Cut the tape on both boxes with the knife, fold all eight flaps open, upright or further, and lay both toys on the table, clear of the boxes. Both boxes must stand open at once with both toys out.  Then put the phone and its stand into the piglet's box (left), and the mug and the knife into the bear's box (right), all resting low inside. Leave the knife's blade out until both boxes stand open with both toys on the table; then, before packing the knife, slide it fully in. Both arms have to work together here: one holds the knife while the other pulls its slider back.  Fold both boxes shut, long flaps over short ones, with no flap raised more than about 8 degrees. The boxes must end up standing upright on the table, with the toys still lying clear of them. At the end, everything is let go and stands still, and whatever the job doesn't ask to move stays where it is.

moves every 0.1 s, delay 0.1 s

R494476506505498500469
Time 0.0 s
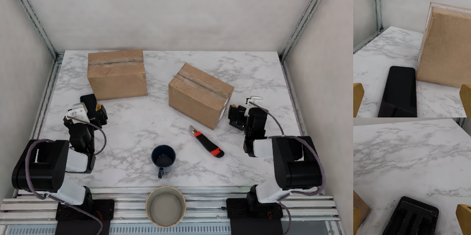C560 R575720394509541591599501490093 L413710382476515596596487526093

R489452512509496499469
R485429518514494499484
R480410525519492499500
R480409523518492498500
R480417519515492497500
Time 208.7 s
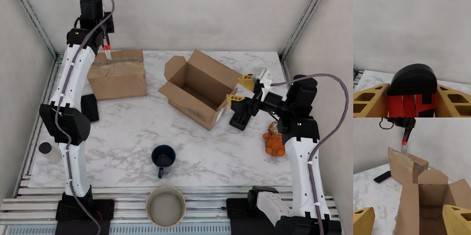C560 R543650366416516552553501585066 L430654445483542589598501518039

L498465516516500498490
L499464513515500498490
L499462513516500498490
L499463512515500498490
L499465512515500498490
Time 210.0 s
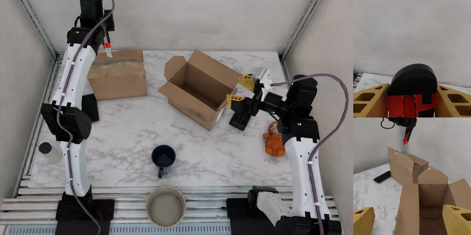C560 R543650366416516552553501585066 L430652446483540590598501518039

L499474511512500498490
L499474511512500498490
L499474511512500498490
L499474511512500498490
L499474511512500498490
L499475510512500498490
L499476508511500499490
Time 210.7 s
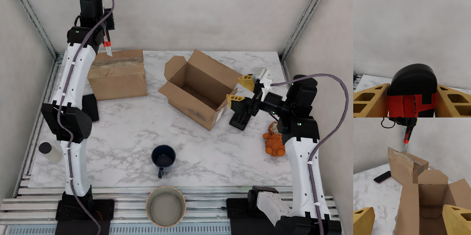C560 R543650366416516552553501585066 L430651447484538591598500518039

L498479506509500499490
L498482505508500499490
L498483505508500499490
L498484505507500499490
L498485505507500499490
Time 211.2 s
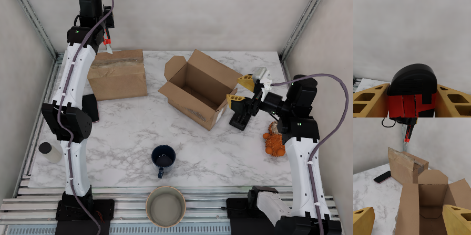C560 R543650366416516552553501585066 L430649448484536592598499518039

L499485504507500499490
L499486504507500499490
L499486504507500499490
L499486504506500499490
L499487504506500499490
L499487504506500499490
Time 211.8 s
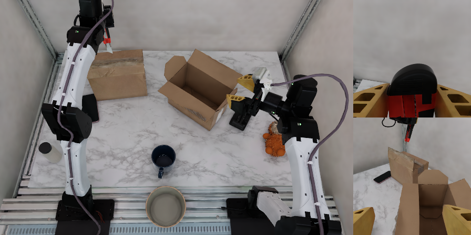C560 R543650366416516552553501585066 L430648448484535592598499518039

L499488504506500499490
L499488504506500499490
L500490499507500499490
L502492494508499499490
L502496488507499499490
L502483482510499498490
L500463478515499497490
L500453477518499497490
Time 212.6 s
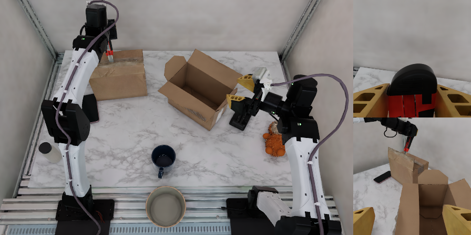C560 R543650366416516552553501585066 L430664447483543589598502518039

L502450477518499497490
L503454478516499497490
L504457479514499497490
L503460478513498497490
L502461477512498498490
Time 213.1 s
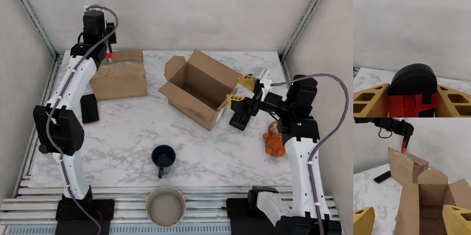C560 R543650366416516552553501585066 L431661441485538591599500517039

L501461476512497498490
L500462476512497498490
L500464476512497497490
L500468476511497497490
L500470476511497497490
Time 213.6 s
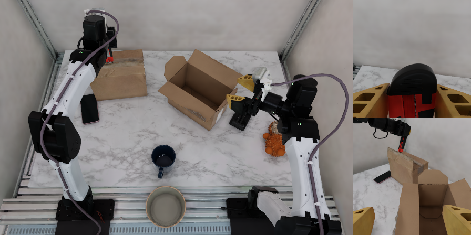C560 R543650366416516552553501585066 L432660435485537592599500516039

L500473476510497497490
L500476476510497497490
L500479478510497497490
L500482479509497497490
L499484481509497497490
